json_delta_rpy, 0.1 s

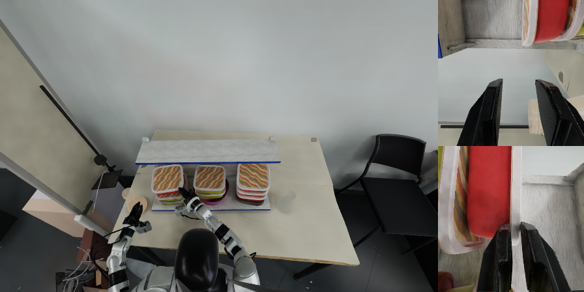R 374 147 169, 68 73 -2, 0 3 100, 9. L 284 315 185, 99 -14 -1, -1 0 -100, 28. Camera -78 -62 1016, 65 3 -76, 2 -100 -1

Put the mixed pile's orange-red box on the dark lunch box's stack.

{"right": {"position": {"x": 0.9, "y": -0.3, "z": 3.5}, "rotation": {"roll": 0.6, "pitch": 0.3, "yaw": 0.0}, "grip": 0.00}, "left": {"grip": 0.35}}
